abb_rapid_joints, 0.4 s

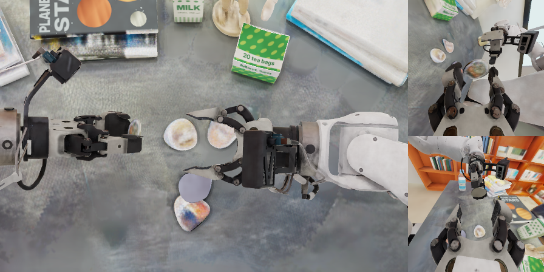R joints -32 -36 1 -105 -54 -21 -24, 321 23 211, 9 100 -4, 98 -8 16, 71. L joints 77 -48 -71 -101 -17 -15 -68, 332 108 194, 2 -94 -33, -37 -31 87, 56. Camera 222 6 913, 15 0 -99, -3 -100 0
T_ROB_R: MoveAbsJ [-32.0,-36.4,0.6,-104.9,-53.5,-21.1,-24.0], vmax, fine, tool0;
T_ROB_R: g_MoveTo 71.2;
T_ROB_L: MoveAbsJ [77.2,-47.6,-71.5,-101.2,-16.9,-15.5,-68.4], vmax, fine, tool0;
T_ROB_L: g_MoveTo 55.7;

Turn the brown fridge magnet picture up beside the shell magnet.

T_ROB_R: MoveAbsJ [-32.0,-32.3,0.2,-111.2,-46.9,-17.8,-12.7], vmax, fine, tool0;
T_ROB_R: g_MoveTo 71.5;
T_ROB_L: MoveAbsJ [68.4,-46.8,-64.5,-102.1,-3.0,-9.8,-71.1], vmax, fine, tool0;
T_ROB_L: g_MoveTo 39.3;
